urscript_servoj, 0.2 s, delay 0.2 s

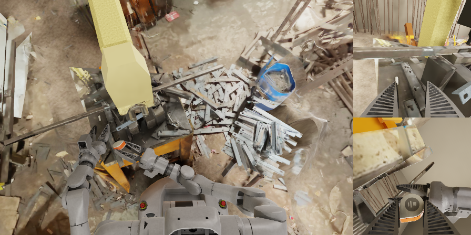R joints -33 -19 -80 -79 -123 -30 -14, 374 299 83, 41 90 12, -81 30 50, 51. L joints 86 17 -33 -135 -39 46 -7, 477 400 83, 88 -4 -47, 4 -99 16, 57. Camera 28 34 1241, 39 0 -92, -2 -100 0
servoj([-0.5745, -0.3391, -1.3965, -1.3764, -2.1385, -0.5206, -0.2510]) # right
rq_move(147) # right
servoj([1.5078, 0.2948, -0.5749, -2.3592, -0.6743, 0.7983, -0.1220]) # left
rq_move(134) # left

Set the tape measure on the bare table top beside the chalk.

servoj([-0.4991, -0.2037, -1.4093, -1.0578, -2.3270, -0.7047, -0.3800]) # right
rq_move(159) # right
servoj([1.5495, 0.3238, -0.8272, -2.3902, -0.9242, 1.0062, -0.3281]) # left
rq_move(85) # left
